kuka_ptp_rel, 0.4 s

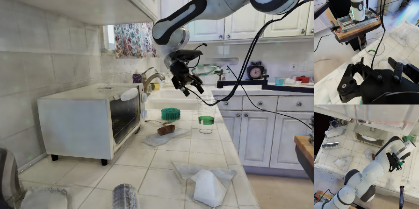R joints -22 51 -5 -62 10 69 6, 520 -208 155, -58 39 -71, 55 83 1, 88. Camera 420 588 301, 32 -92 -23, -95 -32 -3

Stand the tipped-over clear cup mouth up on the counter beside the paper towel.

PTP_REL {A1 -0.02, A2 -0.05, A3 0.02, A4 -0.03, A5 -0.01, A6 0.01, A7 0.01}
GRIP(88.6)
